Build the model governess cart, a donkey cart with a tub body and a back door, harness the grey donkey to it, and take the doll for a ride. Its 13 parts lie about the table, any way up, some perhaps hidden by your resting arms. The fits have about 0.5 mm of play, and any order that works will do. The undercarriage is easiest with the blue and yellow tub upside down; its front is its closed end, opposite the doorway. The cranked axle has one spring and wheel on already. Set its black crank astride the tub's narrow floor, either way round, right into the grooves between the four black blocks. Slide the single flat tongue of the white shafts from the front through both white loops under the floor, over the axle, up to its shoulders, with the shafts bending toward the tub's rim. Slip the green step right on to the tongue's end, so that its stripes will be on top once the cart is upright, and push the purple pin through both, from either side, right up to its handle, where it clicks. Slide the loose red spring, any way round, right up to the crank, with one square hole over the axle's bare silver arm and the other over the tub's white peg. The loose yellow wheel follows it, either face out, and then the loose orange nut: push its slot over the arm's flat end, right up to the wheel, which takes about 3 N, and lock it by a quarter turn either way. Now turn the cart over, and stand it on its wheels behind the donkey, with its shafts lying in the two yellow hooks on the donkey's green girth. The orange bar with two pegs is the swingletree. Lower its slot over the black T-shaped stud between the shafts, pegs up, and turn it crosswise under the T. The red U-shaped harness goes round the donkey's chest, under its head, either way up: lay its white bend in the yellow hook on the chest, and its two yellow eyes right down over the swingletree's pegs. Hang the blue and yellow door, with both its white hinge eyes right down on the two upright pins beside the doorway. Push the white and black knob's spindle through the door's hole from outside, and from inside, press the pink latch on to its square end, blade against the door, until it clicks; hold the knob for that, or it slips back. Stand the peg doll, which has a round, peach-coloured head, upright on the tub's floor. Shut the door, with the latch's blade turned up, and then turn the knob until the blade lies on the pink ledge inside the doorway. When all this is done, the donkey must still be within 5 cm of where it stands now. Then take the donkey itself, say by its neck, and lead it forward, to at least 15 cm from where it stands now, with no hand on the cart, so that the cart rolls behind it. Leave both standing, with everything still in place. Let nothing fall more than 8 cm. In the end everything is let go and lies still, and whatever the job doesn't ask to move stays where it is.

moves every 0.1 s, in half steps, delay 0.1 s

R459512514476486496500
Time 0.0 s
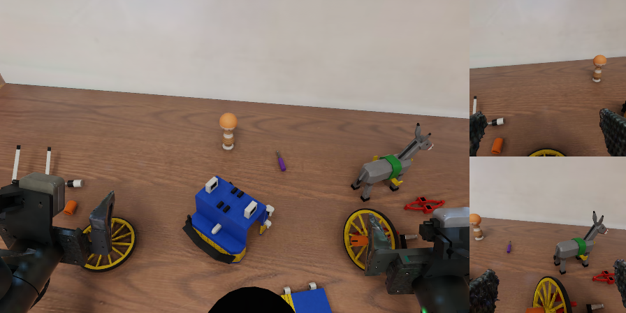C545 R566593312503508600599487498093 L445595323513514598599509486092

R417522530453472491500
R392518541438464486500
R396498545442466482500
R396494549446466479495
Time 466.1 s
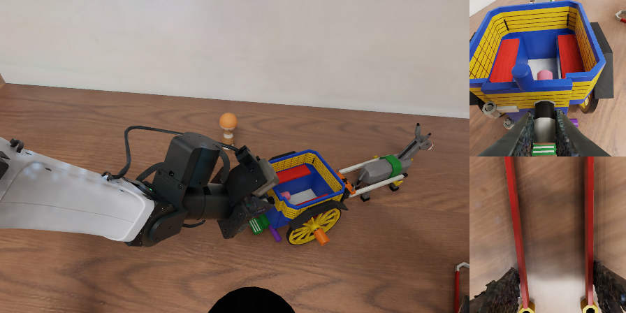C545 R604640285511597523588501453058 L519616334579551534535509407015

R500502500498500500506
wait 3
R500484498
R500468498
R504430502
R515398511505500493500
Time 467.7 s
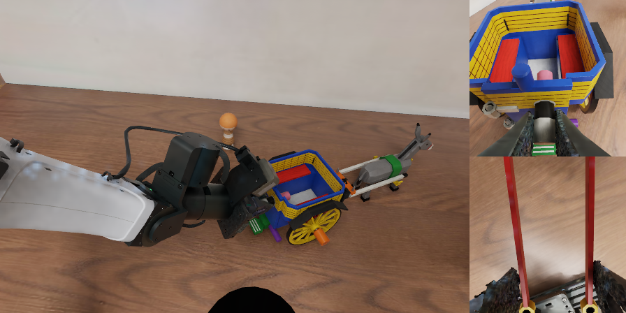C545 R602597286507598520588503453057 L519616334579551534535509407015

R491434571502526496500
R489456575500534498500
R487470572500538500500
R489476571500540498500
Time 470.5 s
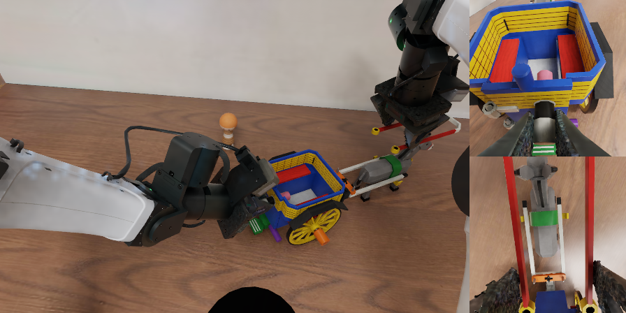C545 R582596358522597509536501407057 L519616334579551534535509407015

R512500521503502494500
R512500519503502494500
R510500517503502494500
R510500517503502494500
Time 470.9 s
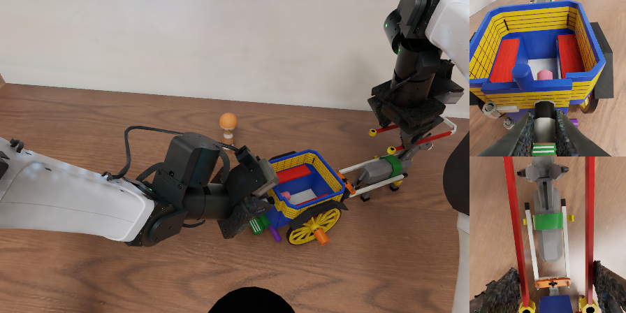C545 R582598360522597508535500406057 L519616334579551534535509407015

R510496515505500493500
R511490513505500493500
R511488509505500493500
R511488507503500494500
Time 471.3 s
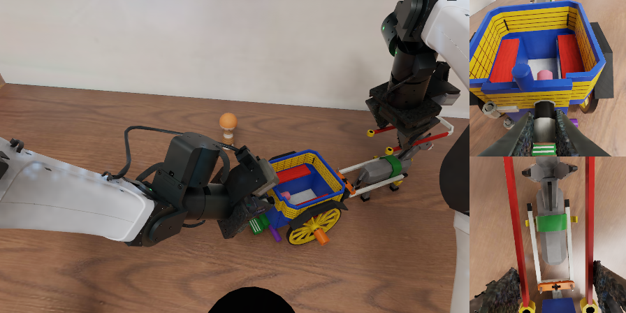C545 R582600362522597508534500406057 L519616334579551534535509407015

R511488507503500494500
R511488507503500494500
R509490507
R506494503
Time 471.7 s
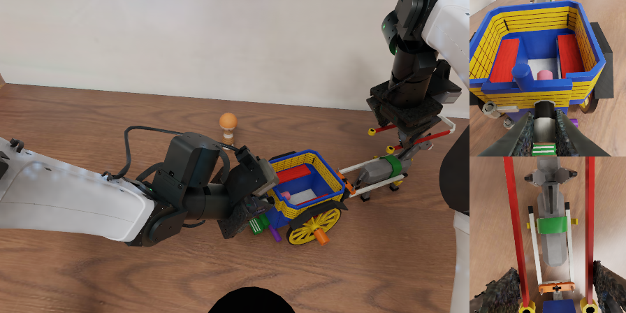C545 R583599362523597509534500406057 L519616334579551534535509407015

R504498502
hold
hold
hold
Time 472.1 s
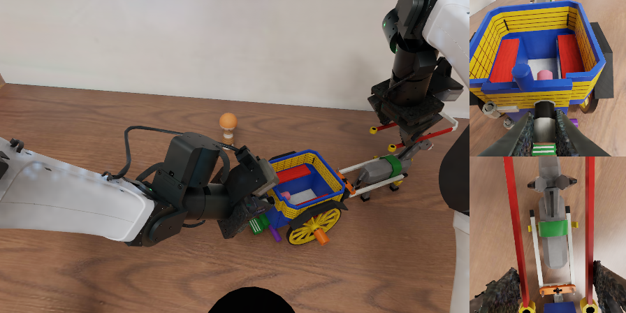C545 R584598362525596510534501406057 L519616334579551534535509407015

hold
R502514498497500508500
R504528496494500517500
R500542496492498523500
R502550498491500527500
R498556498491500529500
R494560499491498529500
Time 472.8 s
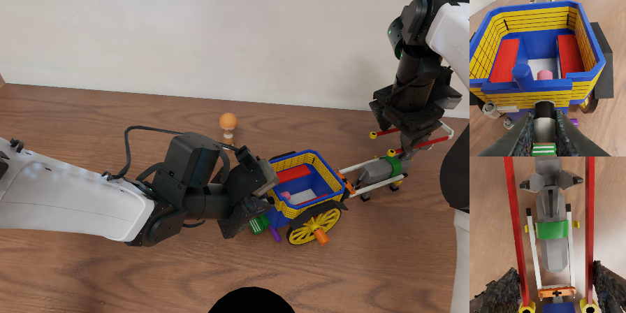C545 R585603362518598506534500406057 L519616334579551534535509407015

R484552498494498525500
R475546492494498521500
R466538485495498511500
R462530484498498504500
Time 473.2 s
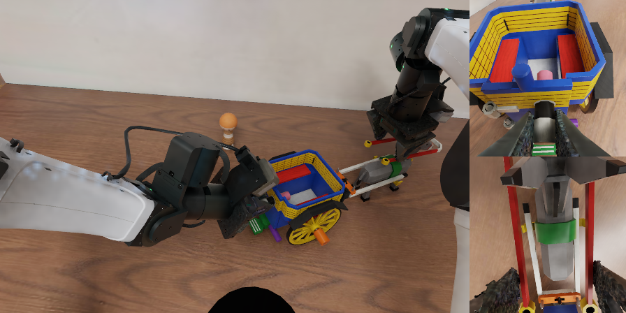C545 R584610363510599504534500406057 L519616334579551534535509407015

R462520478502500498500
R458498478508500495500
R457488476508502495500
R455494476505502493500
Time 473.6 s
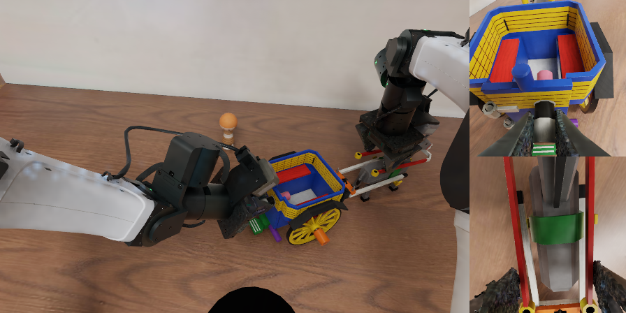C545 R580617362513599504536499407057 L519616334579551534535509407015

R466496479507504491500
R472490481509504493500
R472488483508504495500
R479486486506502499500
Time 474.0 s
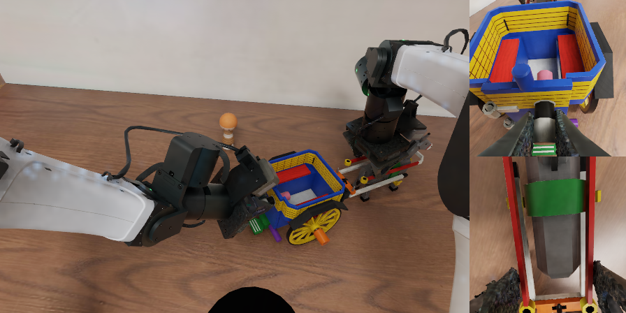C545 R575619359519598505536498407057 L519616334579551534535509407015

R483486488506502499500
R481486488508502499500
R477488486508502499500
R475488486508502497500
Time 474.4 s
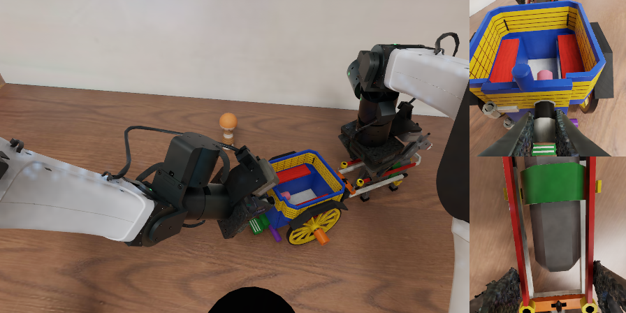C545 R573620358521598506536498407057 L519616334579551534535509407015

R483484490508502499500
R487480491508502501500
R487478491506502503500
R487480489506502503500
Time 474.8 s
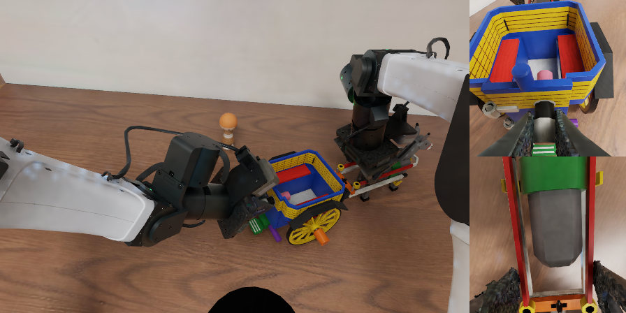C545 R572621358523597507536498407057 L519616334579551534535509407015

R487478491506502503500
R487480489504502504500
R487482493
R489490493
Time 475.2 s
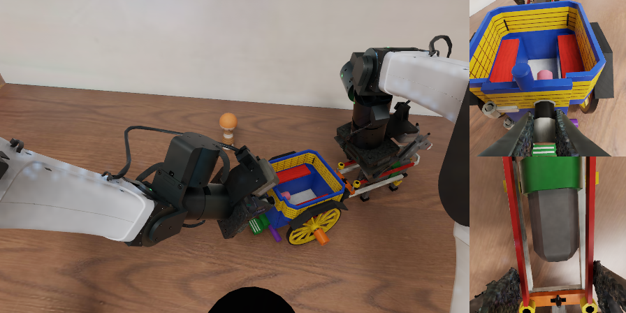C545 R571619358524597509535500406057 L519616334579551534535509407015

R497500494
R502502496
hold
hold
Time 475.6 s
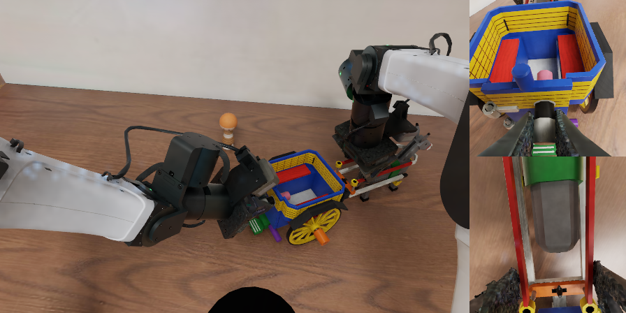C545 R570618358522597510535501406057 L519616334579551534535509407015

hold
R504504498498500504500
R506508495497502506500
R504508496496500504500
R506506497
R508506499
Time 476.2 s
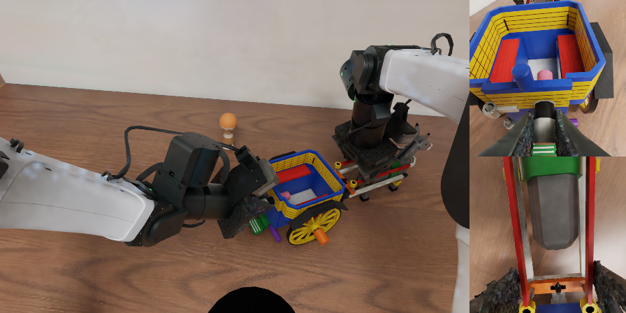C545 R570618357520598509535501406057 L519616334579551534535509407015

R508506499
R508506499
R508506499
R508506499
R508506499
R506504499
R502504500
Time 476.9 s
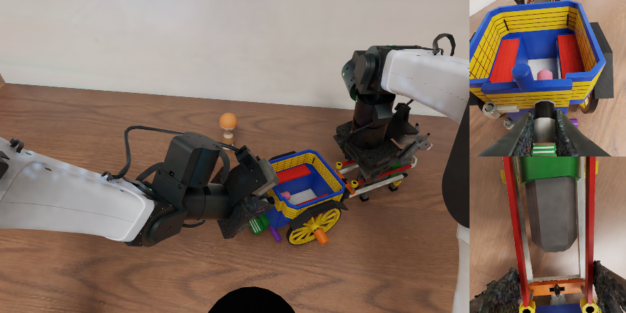C545 R570618357519598508535501406057 L519616334579551534535509407015

R502504500
R502504500
R502504500
R502504500
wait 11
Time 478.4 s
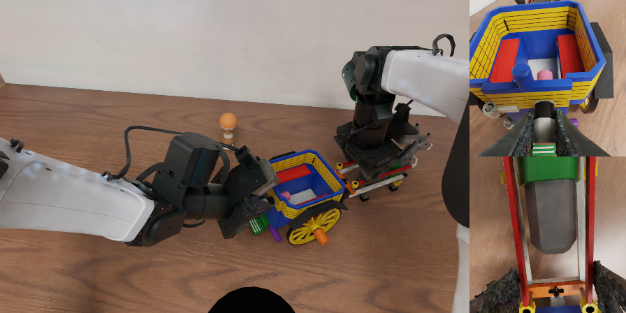C545 R570619357520598508535500406057 L519616334579551534535509407015

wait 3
R498504502
R498510502
R498510500
R498508500
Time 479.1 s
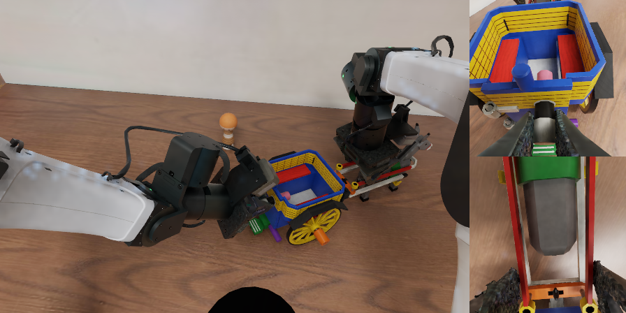C545 R571619357520598507535500406057 L519616334579551534535509407015

R498506500
R498506500
R498506500
R498504500
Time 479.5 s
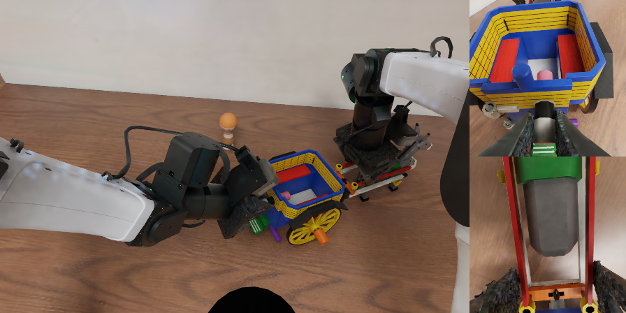C545 R571620357520598507535500406057 L519616334579551534535509407015

hold
R498502500
R498504500
R498508500
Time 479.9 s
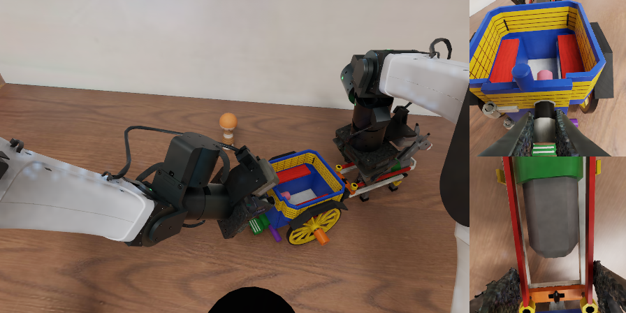C545 R571620357520598507535500406057 L519616334579551534535509407015

R498512500
R498512500
R498512498
R498506500
